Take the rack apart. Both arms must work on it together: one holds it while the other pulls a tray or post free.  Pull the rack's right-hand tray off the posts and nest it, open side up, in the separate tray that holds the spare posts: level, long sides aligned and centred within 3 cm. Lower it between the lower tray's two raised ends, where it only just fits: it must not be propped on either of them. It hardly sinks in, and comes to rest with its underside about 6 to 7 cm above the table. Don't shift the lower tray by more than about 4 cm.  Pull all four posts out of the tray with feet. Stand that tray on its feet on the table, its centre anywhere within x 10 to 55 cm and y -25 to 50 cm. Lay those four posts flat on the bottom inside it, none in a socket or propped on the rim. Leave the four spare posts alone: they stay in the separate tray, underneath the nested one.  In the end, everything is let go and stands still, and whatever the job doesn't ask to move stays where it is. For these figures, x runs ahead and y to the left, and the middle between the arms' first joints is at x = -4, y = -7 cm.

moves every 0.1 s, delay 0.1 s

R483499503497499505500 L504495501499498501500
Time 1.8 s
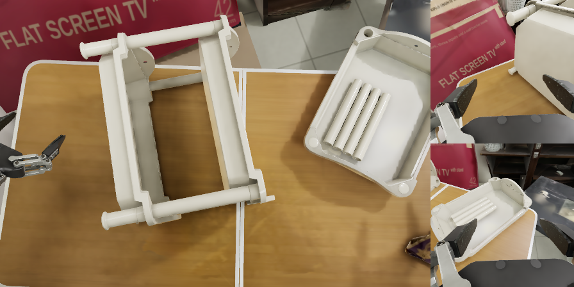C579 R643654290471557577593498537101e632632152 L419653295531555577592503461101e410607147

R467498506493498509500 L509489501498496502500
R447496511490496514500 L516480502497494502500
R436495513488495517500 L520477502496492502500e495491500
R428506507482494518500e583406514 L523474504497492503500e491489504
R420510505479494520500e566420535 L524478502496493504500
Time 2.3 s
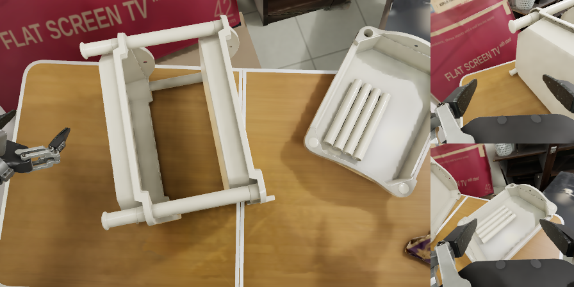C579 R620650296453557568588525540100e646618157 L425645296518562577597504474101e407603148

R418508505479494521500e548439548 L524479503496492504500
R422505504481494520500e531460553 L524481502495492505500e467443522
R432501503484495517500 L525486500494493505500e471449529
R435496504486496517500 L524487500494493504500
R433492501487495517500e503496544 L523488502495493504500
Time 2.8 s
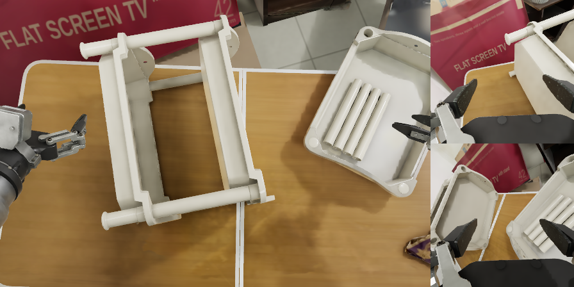C579 R582649299427552545568566532100e662600177 L434637297501569572599508491101e396584160

R434492499487495517500e499499543 L523488503496493504500
R435491499487495517500 L524490503495492504500e484455555
R434490498487495517500 L523491503495492504500e488447563
R435490496487495517500 L523494503495493505500
R437491495487496516500 L522497502495493505500
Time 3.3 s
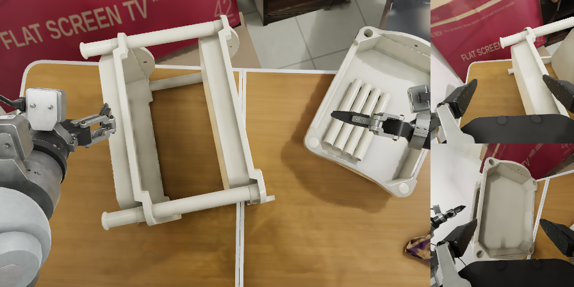C579 R548643298410534528539590518100e659605196 L445632299485575565599514507101e392565186

R444492495488496515500 L522498503495492504500
R450492496490496513500 L521499504495492504500e521450567
R463496498493497510500 L517499504496493504500e523457555
R472497498495498507500e492503518 L511499504497494504500
R487499499496499504500e499495512 L506500503499497502500
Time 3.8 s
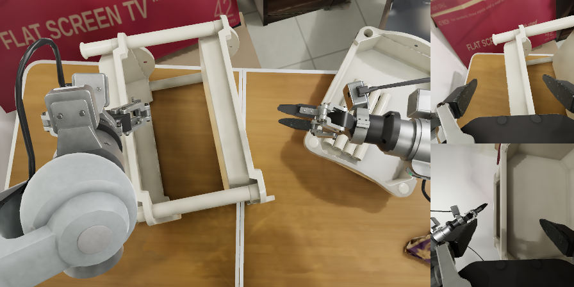C579 R525640295403517519518598504100e651614206 L454632299472579555596520520101e398546213

R496500501 L502500502
R501502502
hold
hold
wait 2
R487501503501500500460 L500510501504501501474
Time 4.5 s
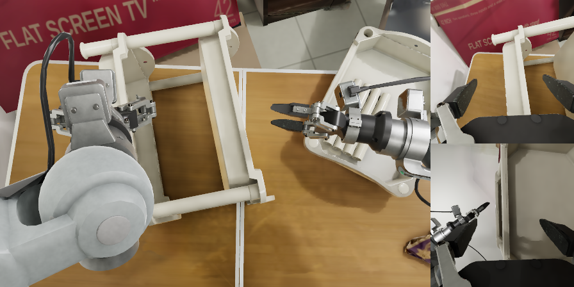C579 R524640296403516518517599502100e650613210 L454632300471578555596521520101e400544218

R475501506501500500460 L500519502507502502474
R471502506500500500460e489503520 L501527496505502501481
R475503507500500500478e491498521 L501524496504501501500
R477504506500500499490 L501523496503501501500e507499514
R477504505 L501522497503502501500e508497515
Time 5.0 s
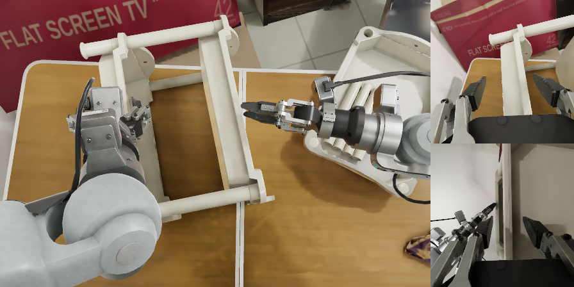C579 R511641298403516518517598503051e645615217 L454641301471570565596520521075e401547222

R477504505 L500521497503502502500
R477505505e489500517 L499521497502501502500
R487503504e495496513 L499514497
R497501501 L499506499
R501500502
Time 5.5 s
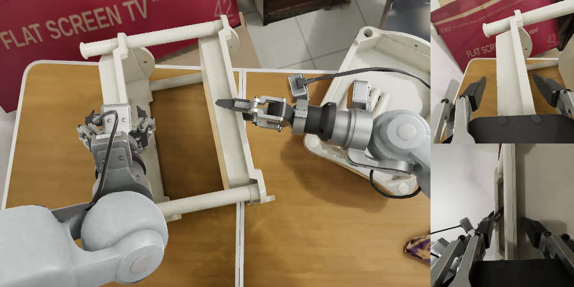C579 R503642300403517518518598503050e641616222 L454648300471567568596521520075e404547227

hold
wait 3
R501501500500500500460 L500500500500500500460
R501501500500500500460 L500500500500500500460
R501500500500500500460 L500500500500500500460
R500500500500500500479e504490506 L500500500500500500479
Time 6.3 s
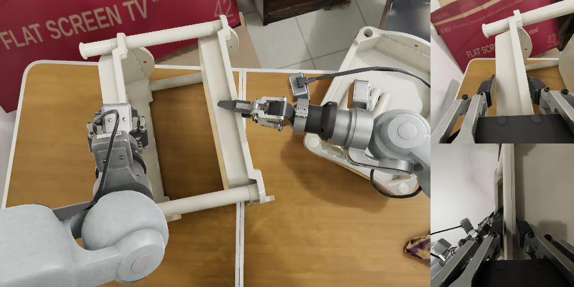C579 R503642300403517518518598503015e641616223 L454648301471567568596521520046e404547227

R502498500500500500485e506487507 L499499500500500500479
R503498500500500500485 L499498499500500500479e502492500
R506497502500500500485 L497498499e501491498
R509497503 L495497499
R513498504e509486503 L493498500
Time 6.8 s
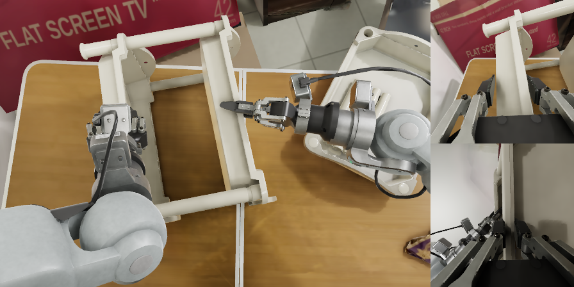C579 R505642300403517518518598503015e643612224 L454648300471567568596521520046e404546226

R514498504e509484503 L492498500
R515497504 L493497500
R516496504 L492496499
R516495503 L493495499e496494489
R514494503 L493494500e497493490
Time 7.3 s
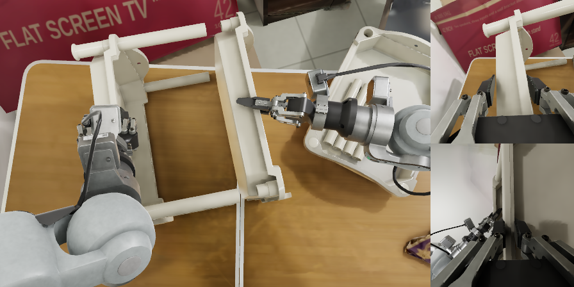C579 R513642302403518518518598502015e647607223 L450647299471568568596522520046e402545222

R507494502e506488503 L496495501
R502495501e503490504 L499497500
R500497500
R500498500
R500497500
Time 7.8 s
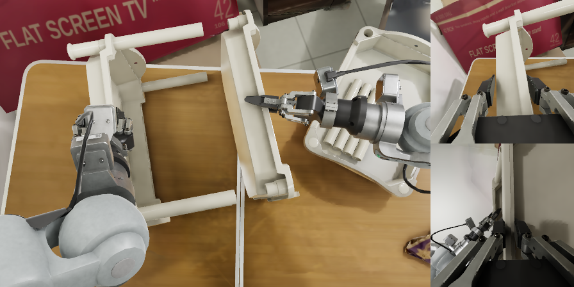C579 R515641302403518518518598503015e648605223 L449646299471567568596522520046e401544221

R499497500
R500497501
R500498500
hold
hold
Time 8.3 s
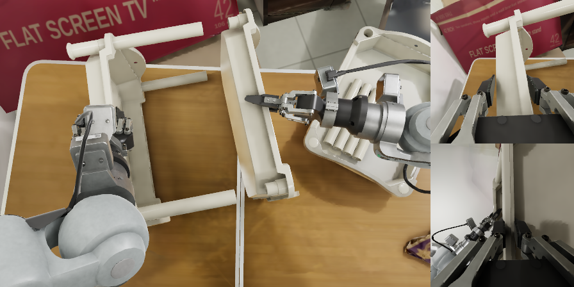C579 R515640302403517518518598503015e649604224 L449646299471567568596521520046e399546215

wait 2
R495490501500501498490 L492495500501500497490
R491480502500502496490 L485490499502500493490
R486468501500501496490 L480489498502499491490
R485464502500501495490 L482489498502499490490
R485462503500502493490 L483490498502499489490
R484459503500502491490 L485490498503499487490
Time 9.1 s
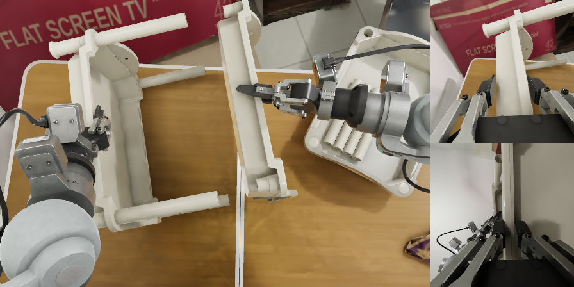C579 R510629304406527522528596499015e649598228 L441642298481569569598508519046e393563188

R486460504500503488490 L489494499504499485490
R487462506500504486490 L491495499505498484490
R496477507500504484490 L491501497504498484490
R503490508499504483490e487493519 L493506495503499484490e514510464
R513506511498505482490e486500515 L494509495503499485490e510499470
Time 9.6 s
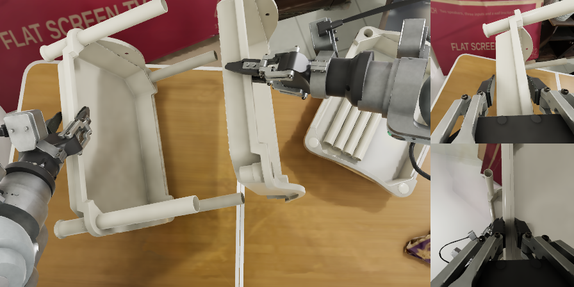C579 R508618308420553527553584492015e645590237 L438641297500567574596479519046e399594158

R514510512498506483490 L495511494503499485490
R519517514498506482490 L496515493502499485490
R520519513498506482490e485503514 L497516494502499485490e508498481
R525524514498506482490e483510512 L499518495503499485490e504493486
R524525513498506484490 L500520494502500484490
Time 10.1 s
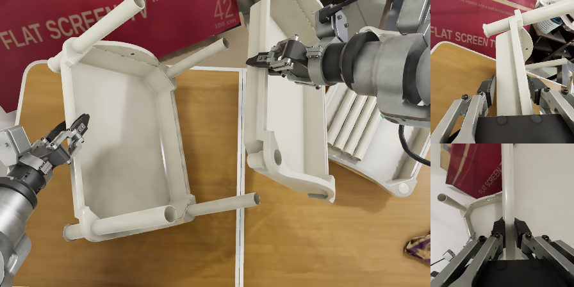C579 R518627313444577531576563482015e638589244 L438647295518560578586453517046e404595147

R529528515498507483490 L503525493501500484490
R531530515497506482490 L504525494502499484490
R535532515497506481490e486502511 L507526496503499484490
R538533516498507481490e486503509 L508527496502500484490e503508501
R539535513497506482490 L511529496502500484490e502510504
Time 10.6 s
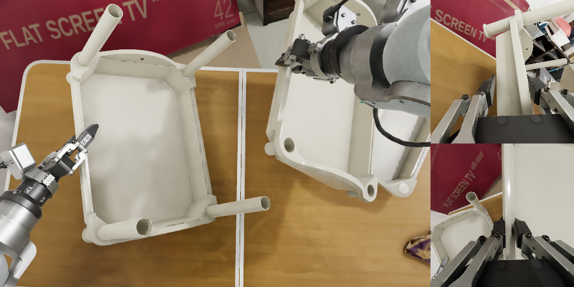C579 R534642320475591533589535471015e632589250 L441659292533549580570430514046e407599144

R542536513497506482490 L512530497502500484490
R545535514497506482490 L515531497502500484490
R546535512497506483490 L516531498503499484490
R547534512497505483490e495489507 L519533498503499483490
R548533511497505483490e494487508 L521534498502500483490
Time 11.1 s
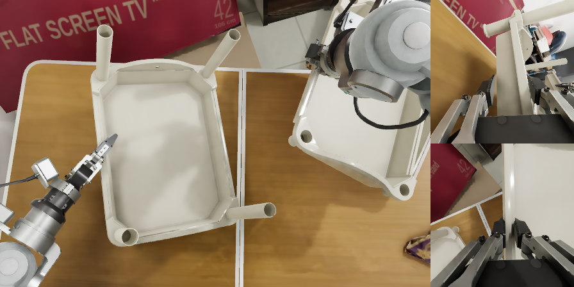C579 R556660326506596528592506460015e628588253 L449674291545534583548413510046e412609146

R550530511498505484490 L523535499502500484490
R551530510498505484490 L524534500503500484490
R541525507498504487490 L521528500502500487490
R531519504498503490490e494489506 L515522500501500491490
R517509502499501495490e497487505 L508510501501500495490
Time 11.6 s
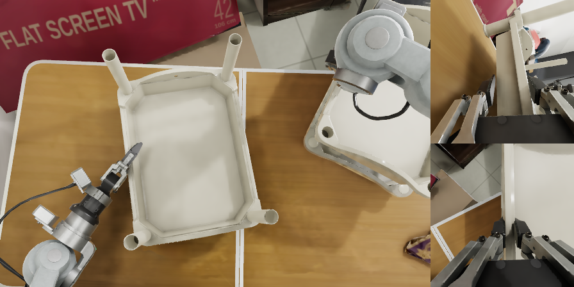C579 R576673329529593524587485454015e625586255 L459689290552519583527404506046e420622151

R509500503 L503503500
R503499501 L500497501
R503500500 L500497501
R503500500 L500497500
R502500500 L501497500
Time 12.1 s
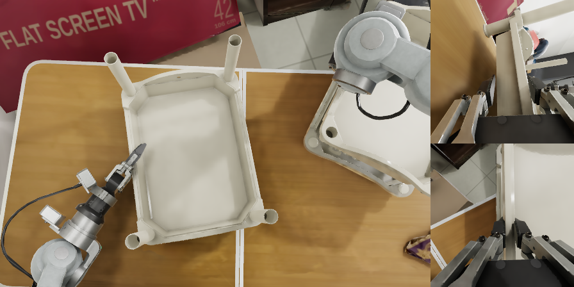C579 R577673330530592524587484454015e625583256 L460690291552519584525403506046e421625152

L500498500
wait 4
R500505502 L499502499
R500510504 L498504497
R499514502 L499507498
R499514500e496494503 L500509499
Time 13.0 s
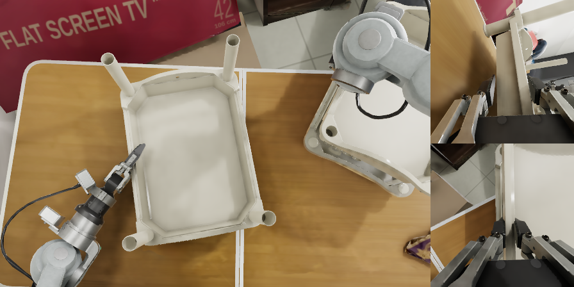C579 R578676331531592524587483453015e624584256 L459690290552518584525403506046e421625152

R501513503e496491504 L501508500
R504510509 L501507500
R503511507 L501506500
R500514502501500500490 L501505500
R498515498 L501505500
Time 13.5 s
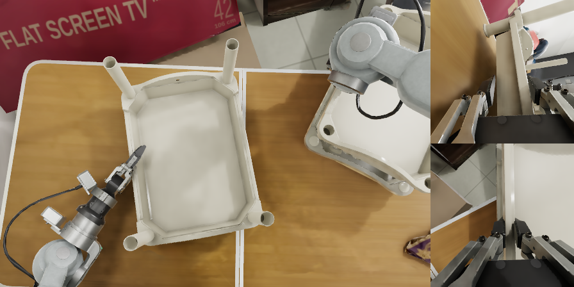C579 R579682333531592525587483453015e622583257 L459693290552518584525403506046e422626153

R498514498e496500502 L502505500
R498511499501500500490e496497503 L501505500
R499507500 L501504500
R498505500 L501503500
R498505500 L502503500
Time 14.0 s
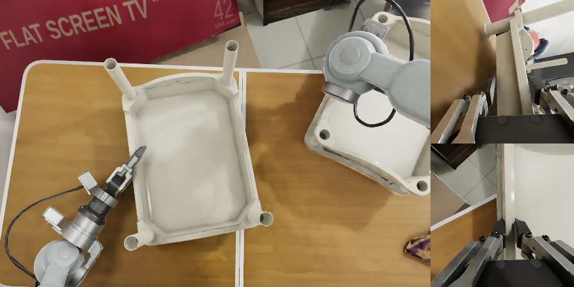C579 R579687332531591526587484453015e621584258 L459695290552518584524403506046e422627153

R499504500 L501502501
R499502500 L501502501
R498500501
R498500500
R498500500
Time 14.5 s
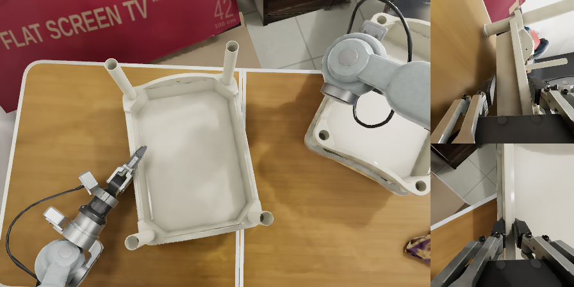C579 R579688332531591526587484453015e621585258 L459695290552518583524403506046e423627154

hold
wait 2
R499500500500500500530 L500500500500499500525
R499500500500500500530 L500500499500499500525
R499499500500500500525 L499500498500500500521
R499497499500500500508 L496501498499500501506
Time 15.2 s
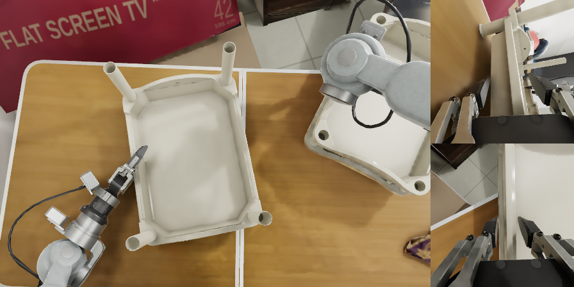C579 R579688332531592526587484453043e621584258 L460694290552517584524403505069e423627153

R497490497 L490501495
R495484495 L485500491
R491474494e503483502 L476499486
R488467491e503480502 L470498482
R482466489502496501500 L474482485503502507500
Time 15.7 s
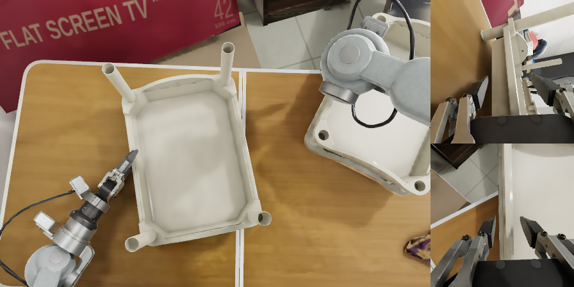C579 R575678329531591525587484453044e622580258 L452692286552517584524403505069e419622151

R475471487502494503500 L483467490507505513500
R465484484502489507500 L497452500511508517500
R459493483502486509500 L506449505512510520500
R459500480502484509500 L518452513513511522500
R456501480502483510500 L525457518514511523500
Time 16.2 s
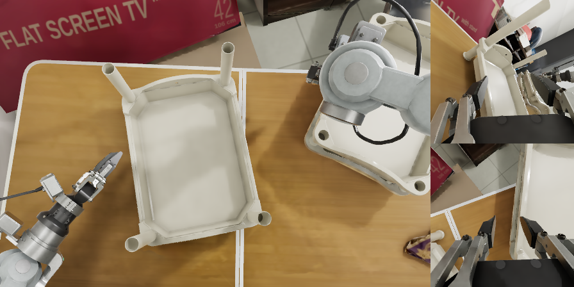C579 R558670323515593535595496469044e626576257 L451671286557519580552416483069e410611150

R457501480502484510500 L535469524514510521500
R458501480502484509500 L539479528513510520500e495507521
R458501480502484509500 L543487530511509518500
R458501480501484509500 L542489533512508517500
R459503480501484509500e504517494 L544491532512509517500
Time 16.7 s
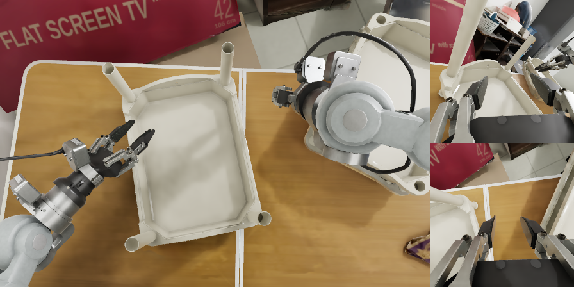C579 R536670314488591539599514497044e629579254 L470662300563524574572446456069e407611161

R460504482502485509500e503520494 L543492532511509517500
R465515486501488508500 L543492532511509517500
R470522493501490506500 L543492532511509517500
R481530500500495502500 L543492533511508516500
R489534505 L543491533512508516500
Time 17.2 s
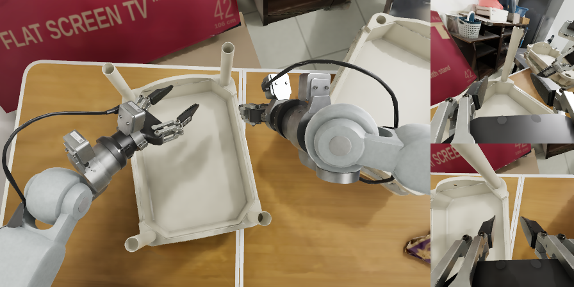C579 R519677310469587538595526517044e627587253 L491659316565530569575481437069e409620179

R493529507 L537493527510507514500
R497524507e491518499 L529494523507505511500
R500514504e497513497 L515498513504503506500
R500507500 L505499505
L499503500
